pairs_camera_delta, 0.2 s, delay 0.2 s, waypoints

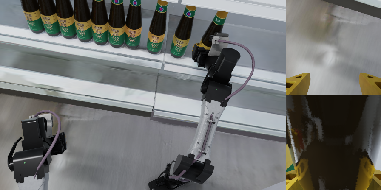R 241 -182 882, -4 -74 67, 100 3 9, 60. L -325 158 819, -20 -3 98, 97 -12 20, 60. Camera 1108, 10 -54 -84

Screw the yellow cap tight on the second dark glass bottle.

R: position x=-3 y=-9 z=+15 rotation rx=-0.9 ry=-1.0 rz=-1.2 grip=-39 | L: position x=+0 y=-1 z=+0 rotation rx=-0.1 ry=-0.2 rz=+0.1 grip=+1
